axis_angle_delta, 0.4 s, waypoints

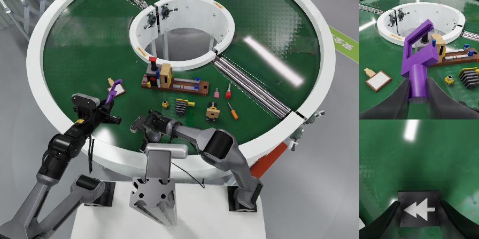R 221 86 29, 7 11 -99, 84 -54 0, 41. L 253 223 281, 89 -26 -37, -27 -96 1, 18. Camera -145 -39 921, 47 1 -88, 4 -100 1

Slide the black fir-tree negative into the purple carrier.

right position: 0.2 0.0 0.7; rotation: 0.69 -0.58 -0.43 0.5; gripper: 0.0
left position: 0.0 0.0 0.0; rotation: -0.96 0.12 -0.24 0.1; gripper: 0.0
